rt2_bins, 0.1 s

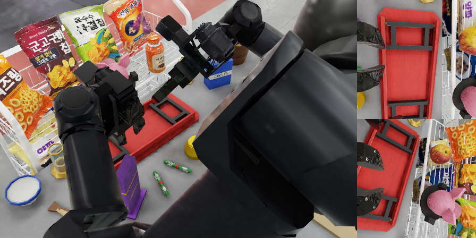R 460 -77 124, 56 19 -81, 19 -98 -10, 36. L 437 63 93, 23 -26 -94, -14 -96 23, 35. Camera -13 426 726, 44 -55 -71, -78 -62 0

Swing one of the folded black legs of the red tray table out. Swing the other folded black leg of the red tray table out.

0 129 126 112 118 155 103 159 145 134 120 148 125 130 161
